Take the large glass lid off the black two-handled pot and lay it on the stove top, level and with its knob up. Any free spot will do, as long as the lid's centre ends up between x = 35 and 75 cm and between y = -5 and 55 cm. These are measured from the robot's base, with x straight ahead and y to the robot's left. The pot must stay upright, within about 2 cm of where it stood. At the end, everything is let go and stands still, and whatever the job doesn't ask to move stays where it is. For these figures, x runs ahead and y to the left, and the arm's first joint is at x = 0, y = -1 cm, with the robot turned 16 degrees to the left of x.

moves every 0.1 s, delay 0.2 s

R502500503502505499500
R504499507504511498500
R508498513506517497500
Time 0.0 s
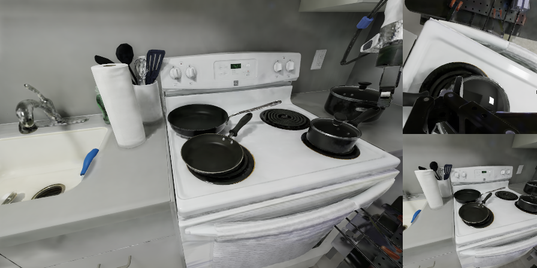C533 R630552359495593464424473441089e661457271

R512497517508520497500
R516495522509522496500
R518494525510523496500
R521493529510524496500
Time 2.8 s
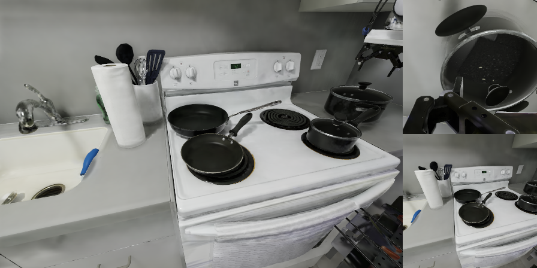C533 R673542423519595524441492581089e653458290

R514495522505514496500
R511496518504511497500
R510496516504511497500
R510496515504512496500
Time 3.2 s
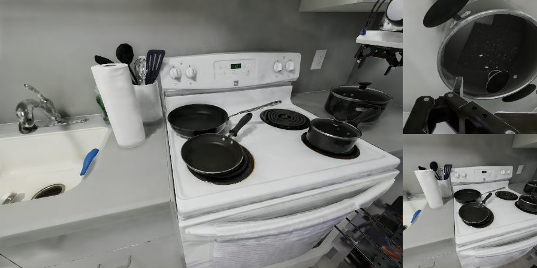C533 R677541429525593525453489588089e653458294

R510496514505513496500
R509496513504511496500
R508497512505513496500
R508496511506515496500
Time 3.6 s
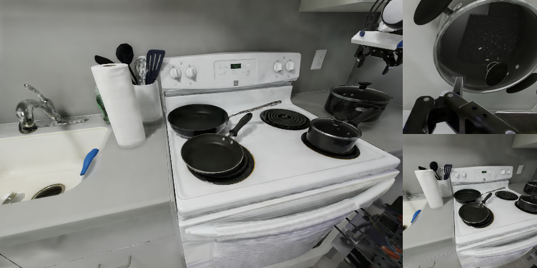C533 R679540432530592526462487592089e652459297

R506497509505512497500
R504497507503508498500
R504497506501504498500
R504497505501503498500
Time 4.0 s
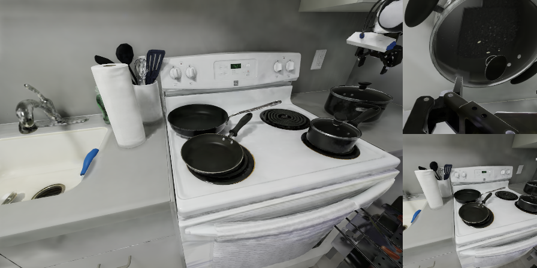C533 R680540433535590526473483595089e652459298

R504497504
R503498504
R502498503
R502499502
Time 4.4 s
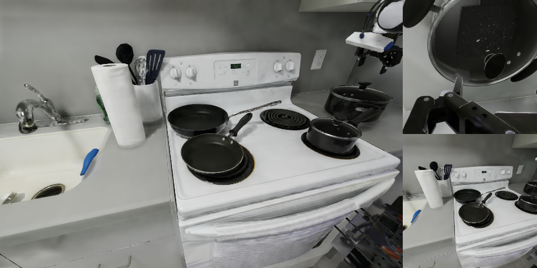C533 R680540434536590526475482595089e652460299

hold
R502500499
R501500498
R500499498
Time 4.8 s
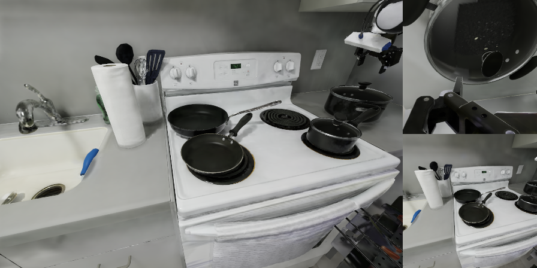C533 R681540435537589526475482595089e651460300

R499499498
hold
hold
hold
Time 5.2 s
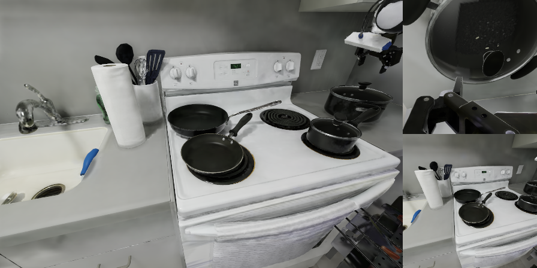C533 R681540435537589526476483595089e651460301

hold
R506508505500501500500
R513516510500502500500
R518526515500503500500
R519532519501503500500
R517532521502503501500
R511524519503502501500
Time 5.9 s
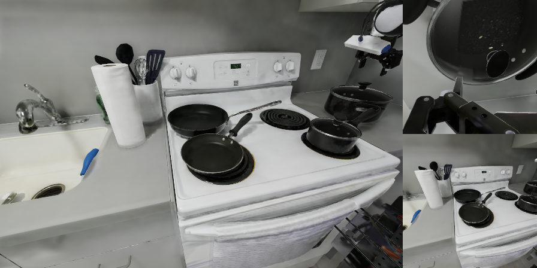C533 R684543435538589523478484596089e651461303

R508519517503501501500
R505515515503500501500
R505513513503500501500
R505513512503500501500
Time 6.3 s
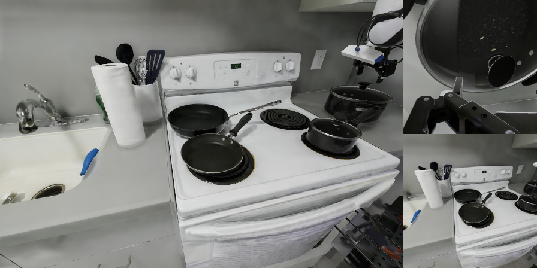C533 R687551438539590522481485597089e652463308

R504511511503500501500
R503511511503500501500
R502510510503500501500
R502510510503499501500
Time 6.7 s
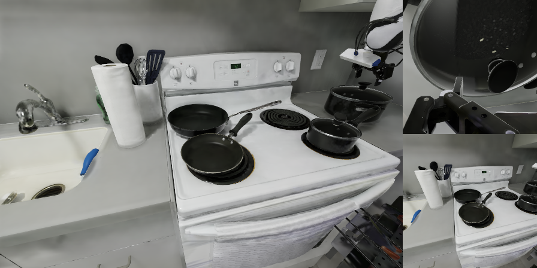C533 R688554439539590521481485597089e651464311

R502508509503499501500
R502507508503499501500
R502505508503499501500
R501504507504499501500
